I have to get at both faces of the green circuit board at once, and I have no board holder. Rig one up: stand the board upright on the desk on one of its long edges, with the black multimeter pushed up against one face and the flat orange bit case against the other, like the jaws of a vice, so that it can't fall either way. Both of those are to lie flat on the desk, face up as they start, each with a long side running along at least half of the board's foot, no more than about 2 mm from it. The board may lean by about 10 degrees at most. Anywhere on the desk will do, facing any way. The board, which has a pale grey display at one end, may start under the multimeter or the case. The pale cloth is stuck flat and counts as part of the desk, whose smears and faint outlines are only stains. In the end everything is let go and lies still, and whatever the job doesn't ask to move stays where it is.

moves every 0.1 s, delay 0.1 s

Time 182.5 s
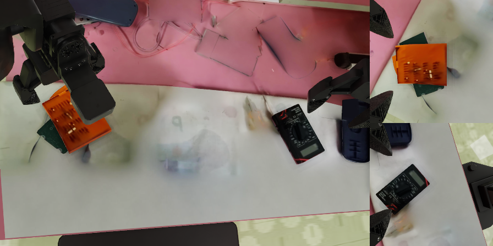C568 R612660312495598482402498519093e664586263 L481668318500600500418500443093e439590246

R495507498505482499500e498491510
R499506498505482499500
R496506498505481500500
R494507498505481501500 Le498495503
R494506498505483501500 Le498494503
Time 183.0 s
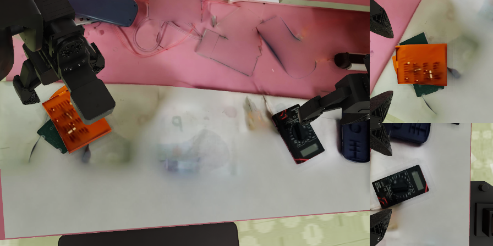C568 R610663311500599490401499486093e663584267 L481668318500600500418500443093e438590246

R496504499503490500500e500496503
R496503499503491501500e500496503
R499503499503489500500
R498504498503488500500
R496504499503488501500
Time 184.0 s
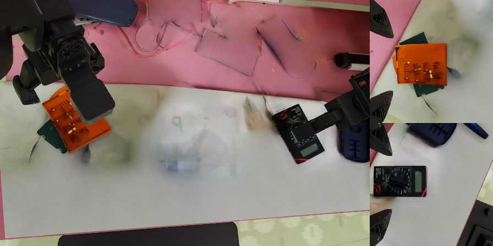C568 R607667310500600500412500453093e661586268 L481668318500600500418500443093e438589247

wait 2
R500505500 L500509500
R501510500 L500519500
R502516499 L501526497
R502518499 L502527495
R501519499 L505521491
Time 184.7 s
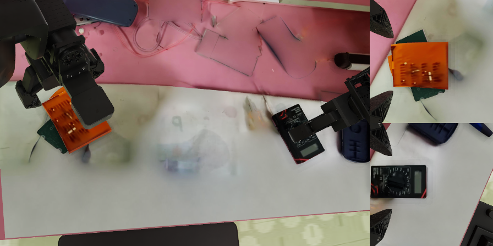C568 R607671311500600500412500453093e660587268 L481675319500600501418501443093e439590247

R501518499e499500501 L507516487
R501511498e502495502 L506508491
R504506500 L505504490
R503506500 L505501491
R502507500 L506502489
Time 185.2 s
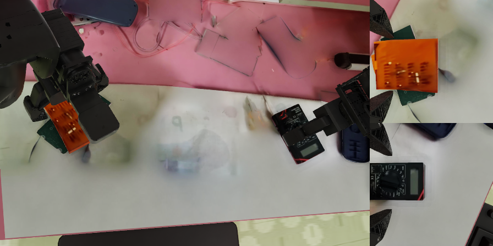C568 R607677310499600500412499453093e659588268 L484680314500600500418500443093e440593245

R500505499 L504501492
R500503500e502494503 L503501493
R500503500e503492503 L503501494
R503502500 L503501494
R502502500 L502501494
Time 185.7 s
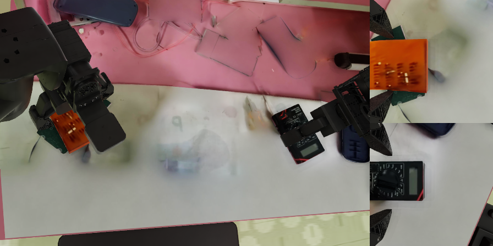C568 R607679310499600499412499453093e659587269 L487680311501600500418501443093e439593243

R502502500 L502500494
R502502500 L501500495
R502502500 L501501498
R501501499 L499501499
hold
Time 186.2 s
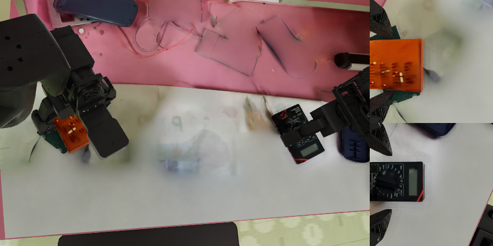C568 R607679310499600500412499453093e660587269 L487681309500600500418500443093e438593242

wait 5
L500500500500500500480
L500500500500500500480
L500500501500500500483
L500500501500500500486
L500500500500500500486
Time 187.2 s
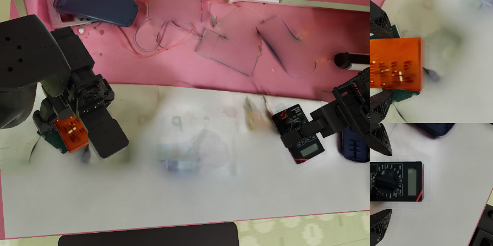C568 R607679310500600500412500453093e660587269 L487681309500600500418500443087e438593242

L500500500500500500486
L501490500
L501480500
L510474502500504500490
L517475501501507500490
L531484500501510499490
L537492498501512499490
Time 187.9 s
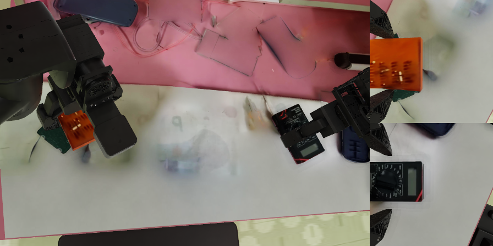C568 R607679310500600500412500453093e660587269 L491672308499600499414499448087e439592244

L535497497500512499490
L534499497500512499490
L536500498500513500490
L538501496500513500490
L538502497500513499490
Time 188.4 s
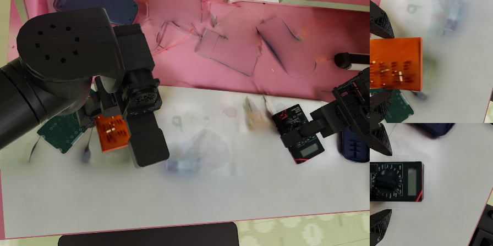C568 R607679310500600500412500453093e660587269 L508671307500600500405500468087e446596251

L537502497500513500490e519501520
L534502497500512500490e518499520
L528506497501510500490
L521510498500507500490
L517511498500506500490
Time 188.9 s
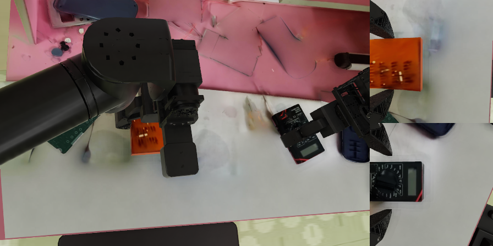C568 R607679310500600500412500453093e660587269 L524673306500600500401500486087e455597259

L510506500500503499490
L504506499
L501508500e500497503
L501510499e501497504
L500508499
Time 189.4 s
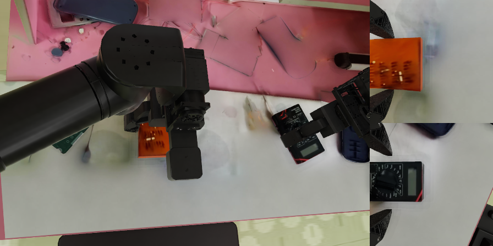C568 R607679310500600500412500453093e660587269 L528678306501600500401501490087e458598261

L500506500
L501504500
L502504499
L502505499
L501506499
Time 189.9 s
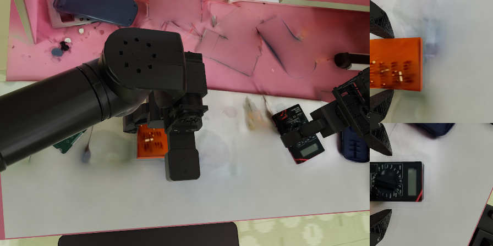C568 R607679310500600500412500453093e660587269 L527680306501600500401501490087e458598261

L501504499
L501502499
hold
hold
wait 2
R500500500500499500462 L501500499500501500514
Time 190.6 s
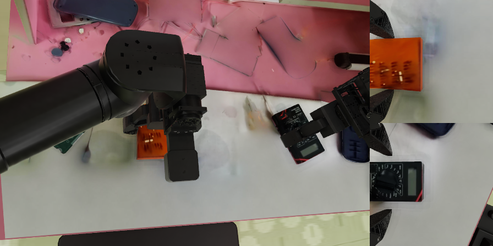C568 R607679310500600500412500453093e660587269 L527682306501600500401501490087e459598261

R500500500500499500462 L501500499500501500506
R500500501501499500467 L500500500500500500505
R500500501500500500484 L500499500
R500500500500500500485
R500500501500500500485
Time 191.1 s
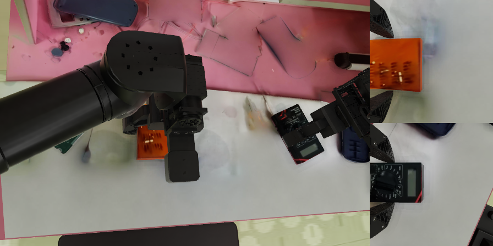C568 R608679310500600500412500452070e660587269 L528682305501600500400501490092e459598261

R500500500500500500485
R500491500 L499491500
R500481500 L499481500
R493475502501501500490 L494475503501503500500
R487475501501502500490 L489474503501505500500
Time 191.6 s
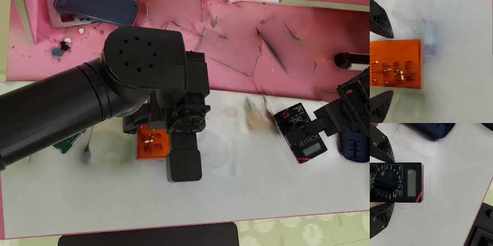C568 R607675310500600500412500453070e660586269 L527677305500600499400500491092e457597261

R474483499500505500490 L479482503500508500500
R468492500500507500490 L473490504500511500500
R469497498500505501490 L474496504501509500500
R470499498500505500490 L474499503501509501500
R466501498500507500490 L472500501500511501500
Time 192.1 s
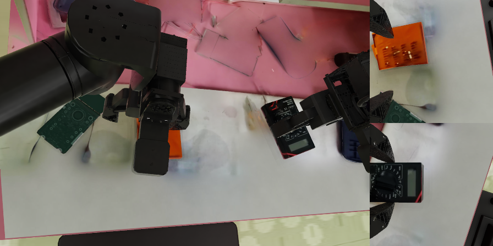C568 R595669310500600500407500462070e657586272 L517671305501600500400501507092e451591261

R461502496499506501490 L469500503500511501500
R463502496499507501490 L469500503500511500500
R462501497500507501490 L469500502500511500500
R463501496500507500490 L469500503500511501500
R463502496499506500490 L470499503500511501500
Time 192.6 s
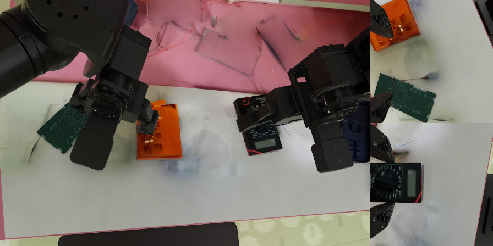C568 R575670309500600501403500476070e647592276 L502671305500600499405500531092e445585260

R467502497499506501490e481504510 L474498503500509500500
R473502498500505501490e485500510 L478498503501507500500
R479500500500504500490 L483499503501506500500
R486499499 L490499502500504500500
R489500500500502500490 L492499502500503500500
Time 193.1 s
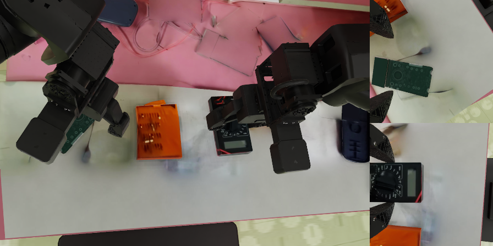C568 R563670308499600500401499484070e639595279 L492671306500600500410500543092e443582259

R490500500 L491499502500503500500e496490502
R489500499500502500490e494495507 L491499501500503500500e495488502
R492501500e496492508 L491499501500503501500
R493499501500501500490 L494500500
R493499500 L496500500500502500500
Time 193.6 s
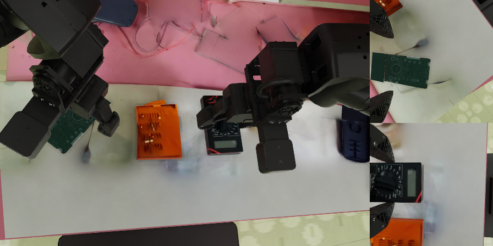C568 R559671308500600500401500487070e636594281 L488670306500600500412500548092e442579260

R494500500500502500490 L495500500
R494500500 L495499501500502500500e496489501
R494500499e497494506 L496500500e496488502
R497500500e499493505 L496499500
R499499501 L498500499
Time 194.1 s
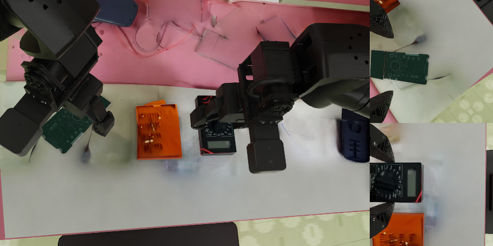C568 R556671308500600500401500489070e634594282 L486670307500600500413500550092e441577260

hold
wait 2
R500507500 L502508505500504500500
R500512499 L503515509501508500500
R500511498 L504512507500506499500
R499509498 L503510503500503499494e504496506
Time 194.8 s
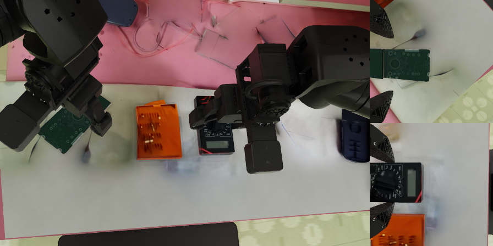C568 R556673308500600500401500489070e634593283 L486674309499600500417499556092e443577262

R499509499 L501510504500502500494e503493507
R501509499 L499511502500502501495
R500507499 L500509502
R500506499 L501507501500501500500
R500504499e500497502 L501506500
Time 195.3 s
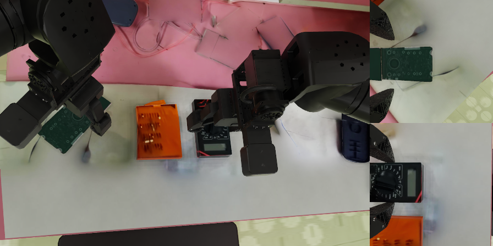C568 R556677308500600500401500489070e633594282 L487678310500600501419500558087e444576264

R500504499e500496503 L501506500e502494505
R501503501 L500507500e502494505
R501504501 L498506500
R501503501 L499505500
R500502501 L500502500
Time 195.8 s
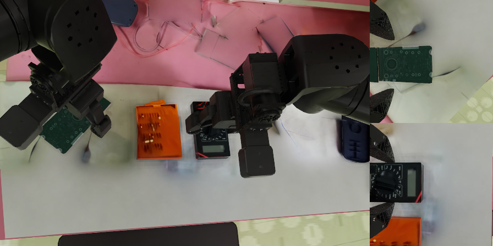C568 R556679308500600500401500489070e633594283 L487681310500600500419500559087e445575265

hold
hold
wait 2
R500501500500501500514 L500501500500501500468
R500501500500501500511 L500501500500501500468
R500501499500500500509 L500500500500500500473
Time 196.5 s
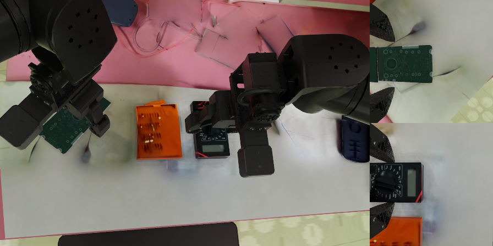C568 R556679308500600500401500489074e633594283 L487681310500600500419500559075e445575265

R500500500 L499501499500500501488
L499500499500500501488
L499500499500500500488
hold
R500490500 L499491500
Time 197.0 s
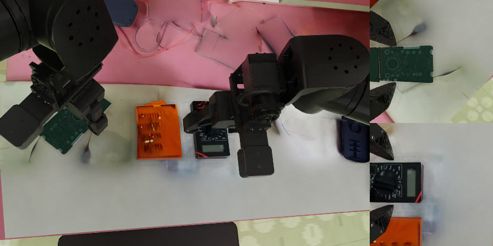C568 R556679308500600500401500489080e633594283 L487681310500600500419500559068e445575265

R500480499500501501500 L499481500
R496471499501503505495 L503472503500499499490
R493468498501504509495 L507469504499498497490
R490469493501505513487 L515474503498497493490
R487472491501506516489 L520480503497495489490e497486501
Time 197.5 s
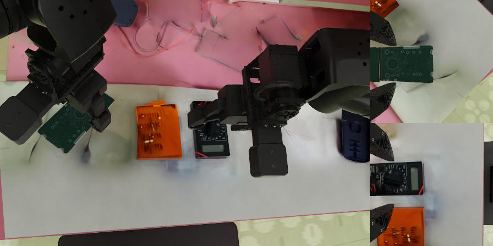C568 R553667306488599501401488494074e640592281 L491670309505600497418506557068e443571265

R487474489500506517483 L525486501495493486490e498490501
R487473489500507518487 L524489501495492487490
R487473490500507518482 L527492499494491486490
R487474489500507517488 L529491500494492485490
R487474489501507517483 L528491500494492485490
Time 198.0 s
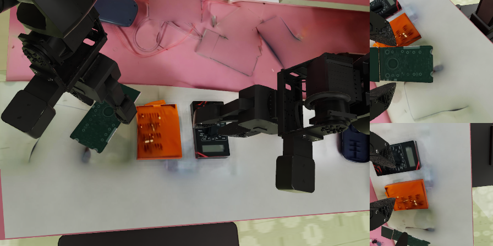C568 R546655302461592504408461505053e652591273 L504664308529595490416530545068e442569265

R487474488501506517488 L529491500494492485490
R490478490500505514486 L530491500494492485490
R492482493500505512491 L530491500494492485490
R496490496500503507495 L530491499493492484490
R501498498 L528492499494492486490
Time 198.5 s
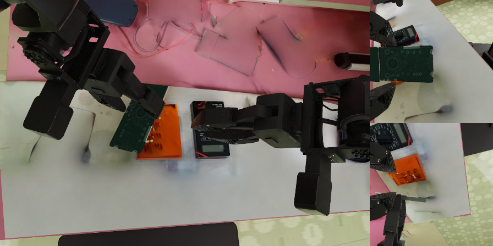C568 R540644297440579509422439513034e661590265 L519660308555582486423557529068e443573264

L517495500496495491490
L514495500497496492490
L515495501497496492490
L515495499497496493490
L512496500498497494490
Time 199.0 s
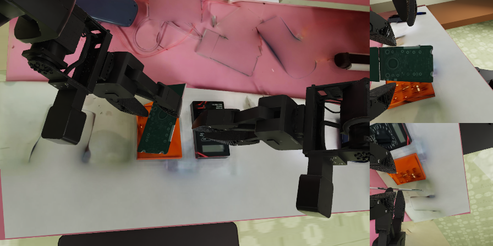C568 R540644297439579510423438513033e661590264 L528657307569570486432571517068e443576263

L507498501499498496490
L506498501499498497490
L507497501499498497490
L507497500499499497490
L506497500499499497490
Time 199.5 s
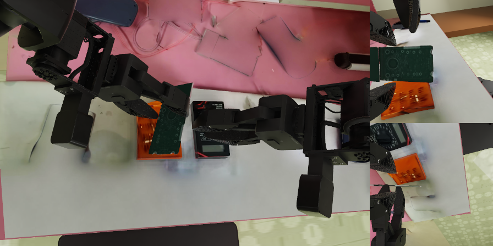C568 R540644297439579510423438513033e661590264 L532656307574566486436576513068e443578262

L506497501499498497490
L506497501499498497490
L505498501
L502498501
L501498502
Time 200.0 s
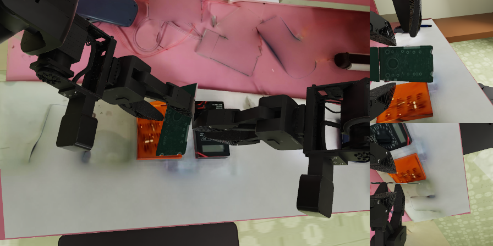C568 R540644297439579510423438513033e661590264 L534655306577562487438578510068e444579262

L501498501
L501499501
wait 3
R494506500
R489512501
R491510499
R493509500
R493510501
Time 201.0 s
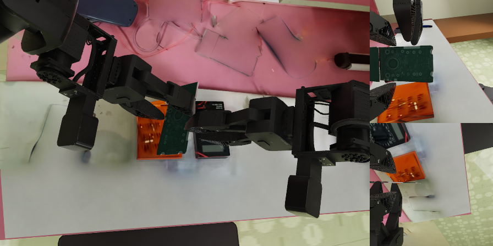C568 R537646298439578510423438513033e659592264 L535655307577562487439578510068e444579262

R492510500
R494508500
R494507500
R497505500
R497504499500500500491
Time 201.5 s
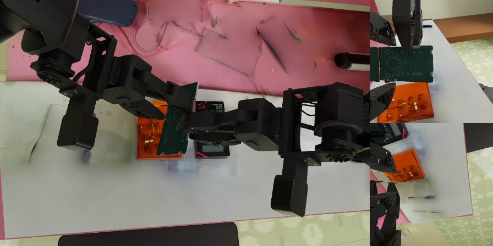C568 R534650298439578510423438513033e656595265 L535655307577562487439578510068e444579262

R496505500500500500491
R495506500499500500493
R496506500
R497504500500500500475
R498502499500500500476
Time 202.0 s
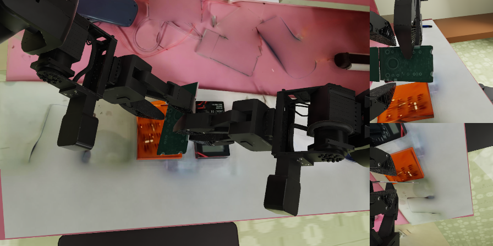C568 R533652298439578510423438512018e655596266 L535655307577562487439578510068e444579262

R499501499499500500484
hold
hold
R498499499
hold
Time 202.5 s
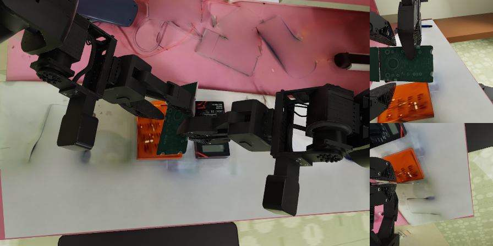C568 R533653298439579510422438513003e655596266 L535655307577562487438578510068e444579262

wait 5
L500499500500500499517
L500499500500500499517
L500499500500500499515
R502501501 L499501501500500500507
R502501501
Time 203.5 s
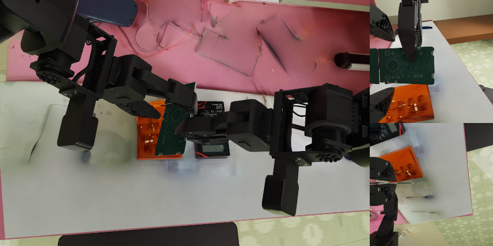C568 R532652298439578509423438513003e654596266 L535655307578561487440579510083e444579262

R502501501
R502501501
hold
L495497501
L492494501
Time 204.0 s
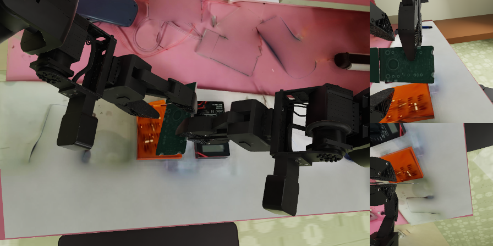C568 R533652298439578509423438513003e654596266 L535655307578561487439579510084e443579261

L481493503500498502490
L474493503501496504490
R503502500500499496498 L469505500501492508466
R506504501500497491498 L470515496501490511470
R502502500500497494498 L480514493500493507478
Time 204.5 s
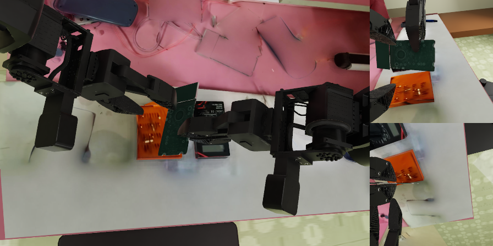C568 R534653298442581509420442512003e654596267 L524654308573568494432573506064e438576256

R503502501500496492498 L482516491499493507463
R507505500500495488498 L479521492500491510469
R504502502500496490498 L480520491500493509476
R505503501500495489498 L484516491499494507472
R507505501500495487498 L486514494499494506478
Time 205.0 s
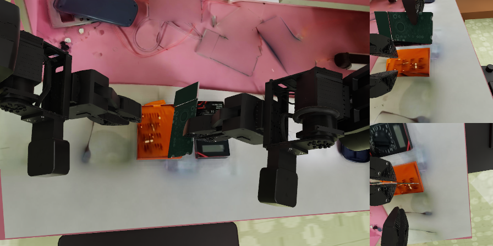C568 R537655298457590505410457506003e648595273 L513663305562578504422563496018e431575247

R504503502500495490498 L488513493500495505487
R506504501499495488498 L494507495500497503500
R509505502499494485498 L498502496
R503503501500495490498
R503503502500496492498
